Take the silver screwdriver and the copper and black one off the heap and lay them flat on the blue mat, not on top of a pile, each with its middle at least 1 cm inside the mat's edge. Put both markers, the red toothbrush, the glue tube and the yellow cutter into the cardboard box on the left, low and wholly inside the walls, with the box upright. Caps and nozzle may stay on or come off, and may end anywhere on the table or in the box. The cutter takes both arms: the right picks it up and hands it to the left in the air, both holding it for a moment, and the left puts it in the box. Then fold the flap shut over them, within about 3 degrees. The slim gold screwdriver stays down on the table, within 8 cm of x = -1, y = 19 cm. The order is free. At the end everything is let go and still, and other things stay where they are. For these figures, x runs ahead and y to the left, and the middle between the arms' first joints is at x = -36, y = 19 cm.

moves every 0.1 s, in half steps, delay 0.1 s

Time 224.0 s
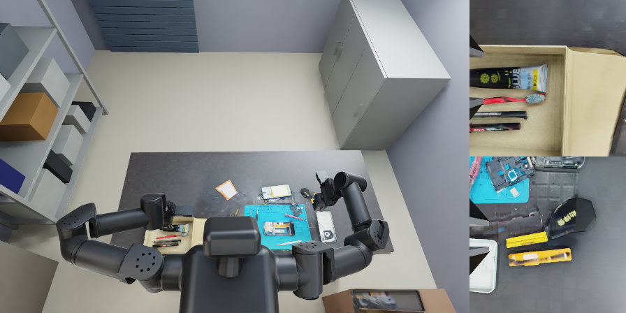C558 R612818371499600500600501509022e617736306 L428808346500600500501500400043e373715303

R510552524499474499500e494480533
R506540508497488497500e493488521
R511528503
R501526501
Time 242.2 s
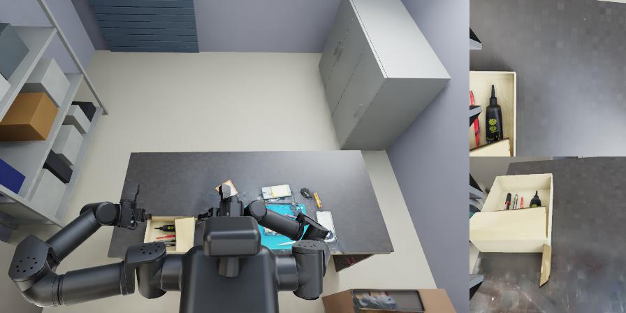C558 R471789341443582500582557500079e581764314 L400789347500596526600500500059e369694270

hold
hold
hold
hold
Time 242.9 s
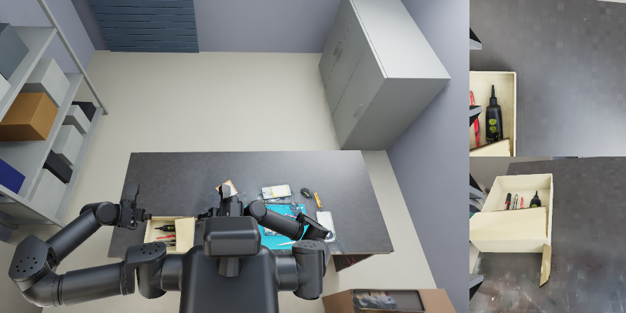C558 R471789341442582500582558500079e581764314 L400789347500596526600500500059e369694270

done
